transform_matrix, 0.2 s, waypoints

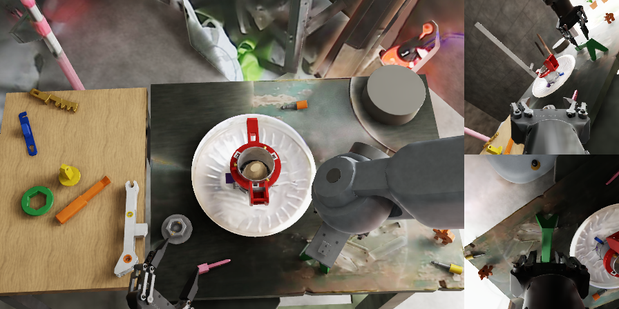R 421 -96 45, 23 -10 -97, 47 88 2, 40. L 331 161 70, 92 -30 -25, -39 -62 -68, 76. Camera 92 60 959, 43 4 -90, 8 -100 0
right matrix: -0.852 0.470 0.230 0.421 0.460 0.883 -0.098 -0.096 -0.249 0.022 -0.968 0.045; gripper: 0.040
left matrix: -0.046 -0.387 0.921 0.331 -0.727 -0.619 -0.297 0.161 0.685 -0.683 -0.253 0.070; gripper: 0.076

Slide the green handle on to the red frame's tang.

right matrix: -0.854 0.467 0.230 0.422 0.457 0.884 -0.100 -0.096 -0.250 0.020 -0.968 0.039; gripper: 0.039
left matrix: -0.047 -0.387 0.921 0.331 -0.727 -0.619 -0.297 0.161 0.685 -0.683 -0.252 0.070
